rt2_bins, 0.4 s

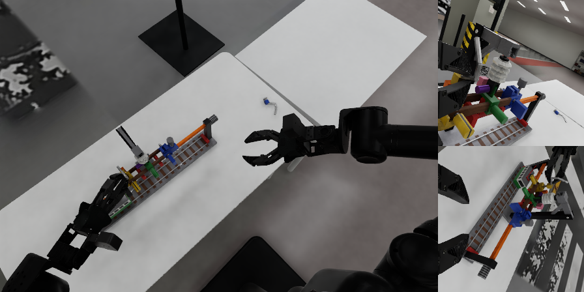R 414 -277 268, 65 50 -57, 61 -80 -1, 46. L 619 62 238, 39 -88 -26, -46 5 -88, 6. Camera 242 6 1053, 28 -27 -92, -69 -72 0

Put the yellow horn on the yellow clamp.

0 128 128 128 128 128 128 117 128 128 128 128 128 128 255
